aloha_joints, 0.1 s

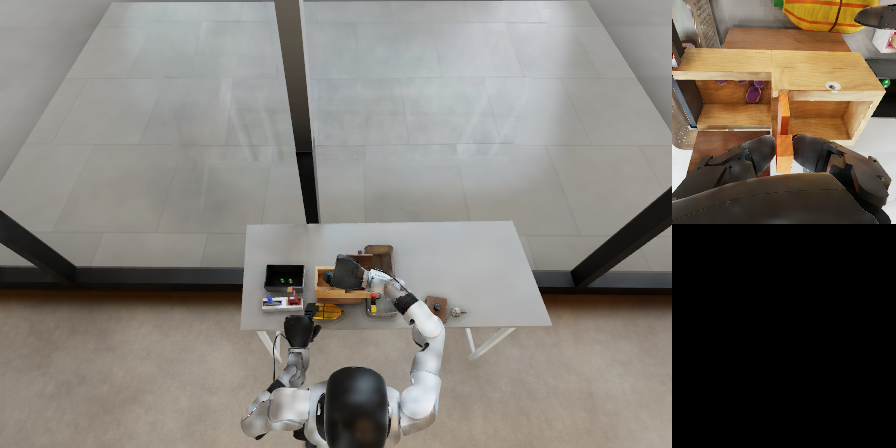R joints -77 -28 72 35 -49 -25 -23, 383 42 161, 46 9 -88, -10 99 5, 10, tips -18 90 121, -16 108 113, -53 60 56. L joints 8 33 -36 -19 37 28 41, 280 111 57, 62 -38 -68, 74 0 67, 50, tips 5 53 129, 5 111 133, 42 40 59. Camera -97 22 1204, 53 4 -85, 5 -100 -1
[0.148, 0.581, -0.630, -0.332, 0.646, 0.497, 0.715, 0.53, 0.005, 0.053, 0.129, 0.005, 0.111, 0.133, 0.042, 0.040, 0.059, -1.346, -0.494, 1.258, 0.603, -0.853, -0.432, -0.398, 0.11, -0.018, 0.090, 0.121, -0.016, 0.108, 0.113, -0.053, 0.060, 0.056]

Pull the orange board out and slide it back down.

[0.148, 0.581, -0.630, -0.332, 0.646, 0.497, 0.715, 0.60, 0.004, 0.054, 0.129, 0.005, 0.111, 0.133, 0.042, 0.040, 0.058, -1.334, -0.496, 1.263, 0.587, -0.863, -0.415, -0.402, 0.00, -0.018, 0.091, 0.121, -0.016, 0.109, 0.113, -0.053, 0.060, 0.056]
